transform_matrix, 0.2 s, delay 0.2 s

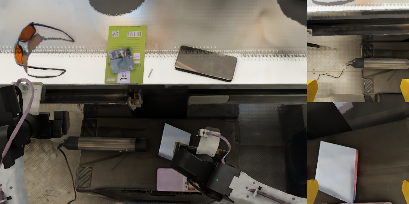R 231 -49 104, 60 10 -79, -12 -97 -21, 94. L 266 355 311, 47 2 -88, 0 -100 -2, 94. Camera 32 11 1111, 33 7 -94, 2 -100 -7
right matrix: 0.788 -0.123 0.603 0.231 -0.226 -0.969 0.098 -0.049 0.573 -0.213 -0.791 0.104; gripper: 0.094
left matrix: 0.882 -0.002 0.470 0.266 -0.012 -1.000 0.019 0.355 0.470 -0.022 -0.882 0.311; gripper: 0.094

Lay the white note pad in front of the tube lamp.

right matrix: 0.742 -0.170 0.649 0.232 -0.296 -0.951 0.089 -0.018 0.602 -0.258 -0.756 0.089
